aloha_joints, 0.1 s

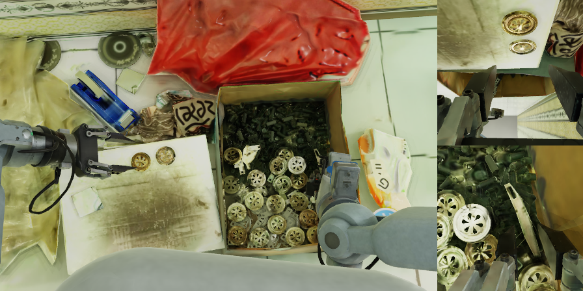R joints -16 48 -88 95 99 18 48, 350 -182 34, 50 1 -86, 1 -100 0, 24. L joints 76 -67 -42 -92 -161 4 -82, 321 201 158, 15 -70 -69, 98 21 0, 49. Camera 98 13 1178, 24 2 -97, 10 -100 0
[1.327, -1.166, -0.736, -1.602, -2.808, 0.069, -1.437, 0.49, -0.286, 0.840, -1.534, 1.656, 1.733, 0.315, 0.846, 0.24]

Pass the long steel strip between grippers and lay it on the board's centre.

[1.327, -1.166, -0.736, -1.602, -2.808, 0.069, -1.437, 0.49, -0.287, 0.844, -1.533, 1.646, 1.736, 0.312, 0.841, 0.23]
